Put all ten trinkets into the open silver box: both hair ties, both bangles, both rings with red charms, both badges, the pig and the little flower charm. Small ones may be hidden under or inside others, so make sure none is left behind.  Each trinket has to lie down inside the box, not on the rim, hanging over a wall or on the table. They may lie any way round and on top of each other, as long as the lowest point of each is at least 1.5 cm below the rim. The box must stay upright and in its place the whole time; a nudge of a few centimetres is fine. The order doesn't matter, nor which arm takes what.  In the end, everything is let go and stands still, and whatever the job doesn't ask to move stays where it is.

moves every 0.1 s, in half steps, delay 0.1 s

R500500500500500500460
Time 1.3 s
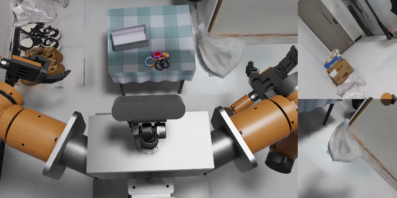C571 R632783394497561579400502495150e640776303 L367787405499539592600498502151e328769329

R500500500500500500460
R500500500500500500460
R500500500500500500460
R500500500500500500476
R500500500500500500478
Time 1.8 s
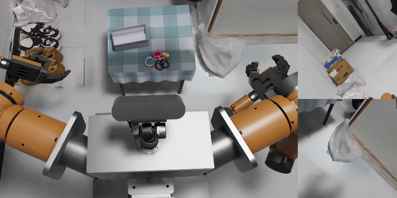C571 R632783394497561579400502495059e640776303 L367787405499539592600498502151e328769329

hold
hold
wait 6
R492496507502496500500e500500504
R470484528508486501500e503502516
R438466554514474501500e504506534
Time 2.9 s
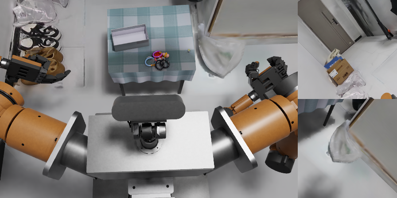C571 R630782396495560580400502492048e640776304 L367787405499539592600498502151e328769329

R407448573520462501500e505506550
R377432581526450500500e508504564
R347420581530440496500e509502578
R322410568532432492500e508498588
R307406547533428488500e509490596
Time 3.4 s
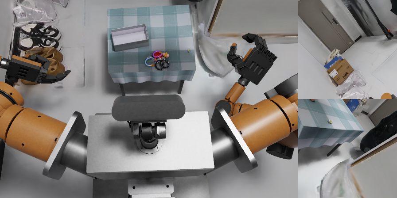C571 R597765415457542580414509449048e642777320 L367787405499539592600498502151e328769329

R297414520533424484500e509482604
R295432494528422476500e511474605
R304456473526424468500e511464605
R323488460523428462500e511456605
R349522456519434455500e513446599
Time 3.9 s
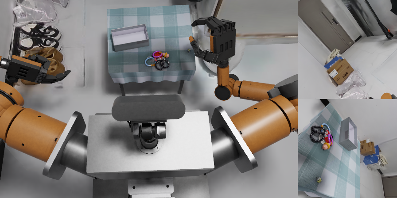C571 R542749415418539542475540412048e645770347 L367787405499539592600498502151e328769329

R381554462514442447500e514438591
R418578478510454443500e516434583
R454596499506464441500e517430575
R485604521504474442500e516428565
R517604545502486442500e518430555
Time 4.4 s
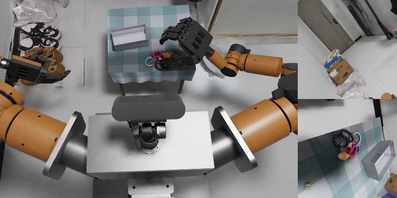C571 R518769409436577509539542418048e648754370 L367787405499539592600498502151e328769329

R540596561500494446500e519434543
R555582572499502452500e516438535
R563566578499508458500e516444527
R565550572500508466500e515454519
R560534562498510474500e513464513
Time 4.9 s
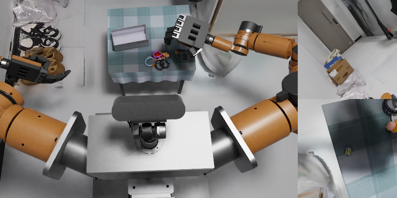C571 R530792425477597506555518418048e653738380 L367787405499539592600498502151e328769329

R545522547499508482500e509472509
R526512526499504490500e504484506
R511504511e502494502
hold
hold
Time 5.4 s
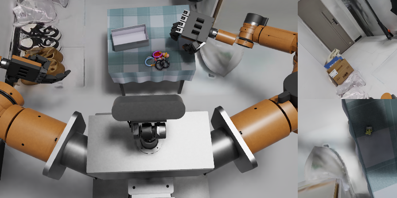C571 R538796434489599506553511416048e654732382 L367787405499539592600498502151e328769329

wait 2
R508508499
R516516501
R514516501
R514518501500500500495
R518520503500500500495
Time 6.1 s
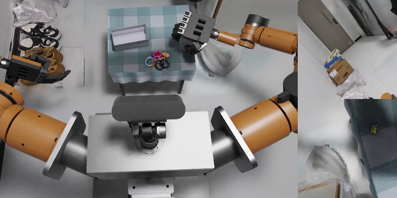C571 R541799434489599506553511416045e655733381 L367787405499539592600498502151e328769329

R518522503
R518522501
R518522501e505516488
R516518501e505514490
R512518501500500500496
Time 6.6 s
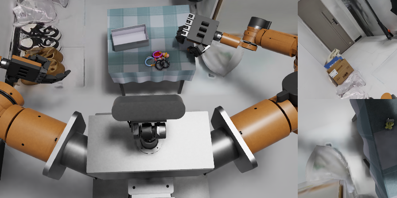C571 R546804435489599506553511416042e656736379 L367787405499539592600498502151e328769329

R512522501
R514524501
R514526501
R508516499
R502518498
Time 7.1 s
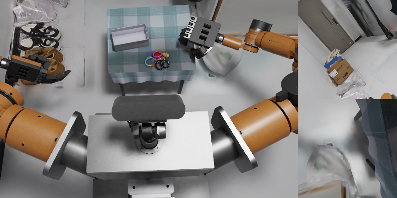C571 R549810435489599506553511416037e655738378 L367787405499539592600498502151e328769329

R500524500
R500522500
R500516498
R498510500500500500495
R496506504500500500495
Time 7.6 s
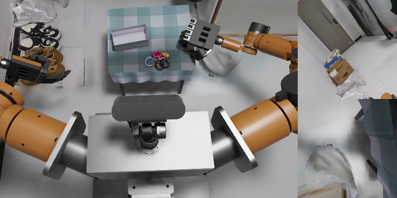C571 R549815435489599506553511416035e653741378 L367787405499539592600498502151e328769329

R498506504500500500495
R498506502500500500495
R498506500500500500495
R500506500500500500495
R500504500500500500495
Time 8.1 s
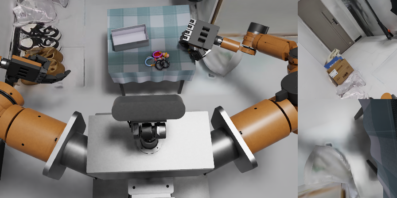C571 R549816436489599506553511416022e651742378 L367787405499539592600498502151e328769329

hold
hold
hold
R500488500
R500476500
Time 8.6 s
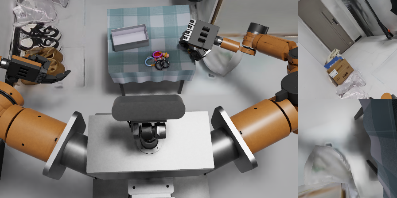C571 R549816436489599506553511416017e651741378 L367787405499539592600498502151e328769329

R500476502
R500476502
R500472500
R500472500
R500472500
